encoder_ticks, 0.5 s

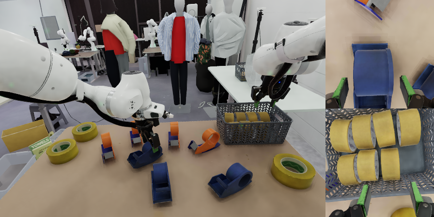R joints 1 2 -6 -115 0 134 0, 631 -468 197, 28 -2 -96, -6 -100 0, 58. L joints -34 19 1 -109 -3 134 23, 535 45 68, 6 -8 -99, -81 -59 0, 73. Camera -93 -56 569, 89 5 -45, 2 -100 -7
2062,2076,1975,736,2053,3576,2047,58,1662,2262,2060,806,2012,3568,2307,73

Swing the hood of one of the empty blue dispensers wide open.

2062,2076,1975,736,2053,3576,2047,58,1663,2258,2059,807,2010,3565,2307,10
